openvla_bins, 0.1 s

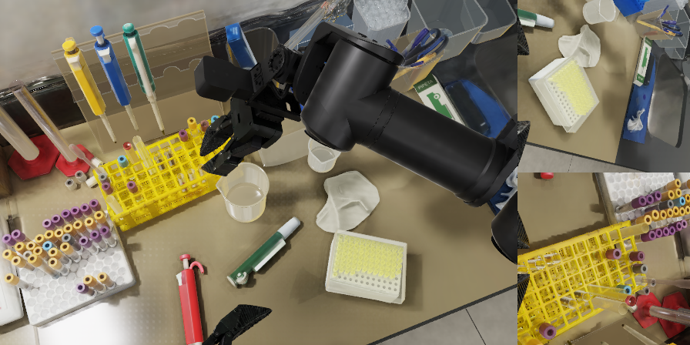R -88 -21 797, -59 44 67, -14 -88 45, 24. L 35 202 604, 60 -28 75, 69 65 -31, 60. Camera 832, 0 -43 -90

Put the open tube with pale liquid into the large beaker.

127 126 128 130 131 131 64 128 128 128 128 128 128 161
